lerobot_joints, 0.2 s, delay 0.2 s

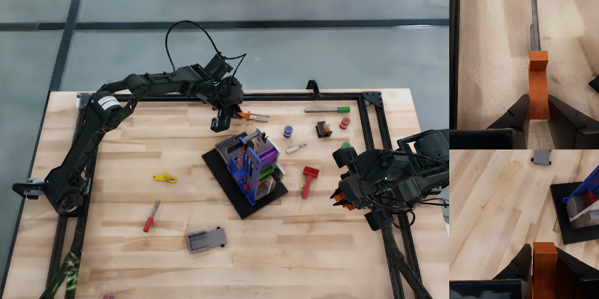R joints 13 49 52 -58 -1 -11, -50 -241 218, -13 56 -82, 92 37 11, 12. L joints 40 140 102 -22 29 41, 295 -25 24, -10 -65 -75, -99 15 0, 13. Camera -310 11 1041, 43 1 -90, 0 -100 -1
{"right_j1.pos": 13.0, "right_j2.pos": 49.2, "right_j3.pos": 52.1, "right_j4.pos": -58.2, "right_j5.pos": -0.7, "right_j6.pos": -11.1, "right_grip.pos": 15, "left_j1.pos": 39.7, "left_j2.pos": 140.0, "left_j3.pos": 101.8, "left_j4.pos": -22.4, "left_j5.pos": 29.0, "left_j6.pos": 41.0, "left_grip.pos": 16}

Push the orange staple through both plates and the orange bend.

{"right_j1.pos": 11.9, "right_j2.pos": 49.3, "right_j3.pos": 52.8, "right_j4.pos": -56.2, "right_j5.pos": -1.3, "right_j6.pos": -10.5, "right_grip.pos": 0, "left_j1.pos": 39.6, "left_j2.pos": 139.4, "left_j3.pos": 102.4, "left_j4.pos": -23.8, "left_j5.pos": 29.0, "left_j6.pos": 41.0, "left_grip.pos": 0}
